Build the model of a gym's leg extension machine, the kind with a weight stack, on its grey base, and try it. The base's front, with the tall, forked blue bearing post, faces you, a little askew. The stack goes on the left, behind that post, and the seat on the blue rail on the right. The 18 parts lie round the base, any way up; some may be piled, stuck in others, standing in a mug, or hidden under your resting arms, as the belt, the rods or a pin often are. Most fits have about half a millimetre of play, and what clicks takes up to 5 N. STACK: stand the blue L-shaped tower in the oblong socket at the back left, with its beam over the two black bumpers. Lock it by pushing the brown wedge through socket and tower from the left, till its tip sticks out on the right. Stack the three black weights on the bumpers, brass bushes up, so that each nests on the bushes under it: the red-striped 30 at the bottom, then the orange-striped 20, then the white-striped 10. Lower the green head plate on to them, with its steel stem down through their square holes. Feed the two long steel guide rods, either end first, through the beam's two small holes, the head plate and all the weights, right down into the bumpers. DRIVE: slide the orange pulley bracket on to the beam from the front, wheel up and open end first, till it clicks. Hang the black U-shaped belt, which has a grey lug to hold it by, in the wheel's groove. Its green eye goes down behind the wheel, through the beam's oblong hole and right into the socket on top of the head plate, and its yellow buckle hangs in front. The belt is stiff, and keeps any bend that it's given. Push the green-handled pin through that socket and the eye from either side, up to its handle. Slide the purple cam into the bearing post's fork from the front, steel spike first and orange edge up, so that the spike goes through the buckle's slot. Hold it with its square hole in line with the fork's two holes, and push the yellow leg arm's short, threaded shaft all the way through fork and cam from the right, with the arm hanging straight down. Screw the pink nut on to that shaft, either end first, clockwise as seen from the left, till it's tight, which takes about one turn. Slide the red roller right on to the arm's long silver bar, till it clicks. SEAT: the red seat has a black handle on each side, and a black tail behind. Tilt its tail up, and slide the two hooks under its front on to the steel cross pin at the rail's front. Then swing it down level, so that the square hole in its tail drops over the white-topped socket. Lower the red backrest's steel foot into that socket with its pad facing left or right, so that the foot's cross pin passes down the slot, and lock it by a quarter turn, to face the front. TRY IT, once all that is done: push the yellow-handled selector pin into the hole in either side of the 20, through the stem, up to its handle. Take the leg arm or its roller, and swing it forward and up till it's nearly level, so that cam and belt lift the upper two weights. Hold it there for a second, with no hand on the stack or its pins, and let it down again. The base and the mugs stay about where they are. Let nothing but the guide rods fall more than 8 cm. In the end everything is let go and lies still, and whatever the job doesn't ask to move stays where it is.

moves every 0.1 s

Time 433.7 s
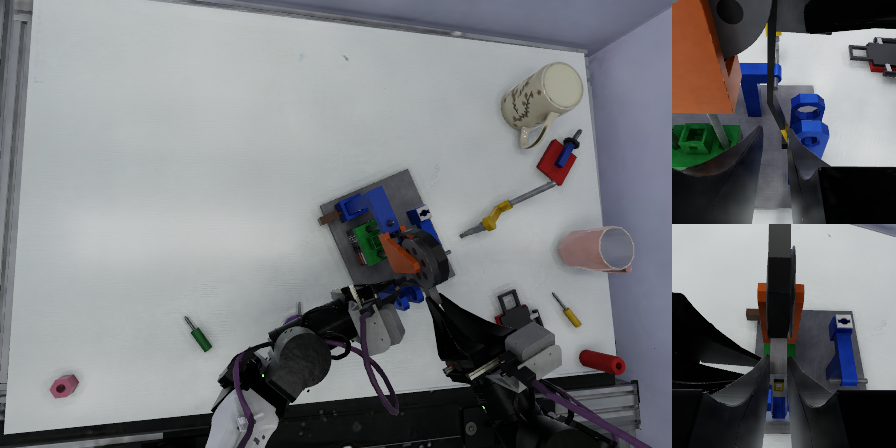C575 R560623241459522589591499542012 L555643244591502542542498409018

R501501502 L515482510504500496500
L513483508504500496500
L513484507504500497500
L513483507504500496500
